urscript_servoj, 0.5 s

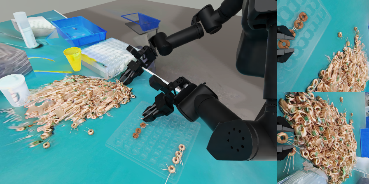R joints -34 -19 55 -60 -23 10 26, 520 -7 20, 41 71 -58, 87 -50 0, 29. L joints 9 39 -49 -115 57 -4 76, 297 200 34, 62 33 -71, 47 -88 0, 19. Camera 110 691 590, 33 -71 -63, -91 -42 0
servoj([-0.6005, -0.3397, 0.9608, -1.0470, -0.4047, 0.1696, 0.4462]) # right
rq_move(185) # right
servoj([0.1602, 0.6761, -0.8601, -2.0055, 0.9965, -0.0768, 1.3311]) # left
rq_move(208) # left

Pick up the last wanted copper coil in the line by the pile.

servoj([-0.5998, -0.3389, 0.9611, -1.0491, -0.4038, 0.1713, 0.4446]) # right
rq_move(237) # right
servoj([0.1616, 0.6714, -0.8600, -2.0017, 0.9853, -0.0813, 1.3331]) # left
rq_move(179) # left
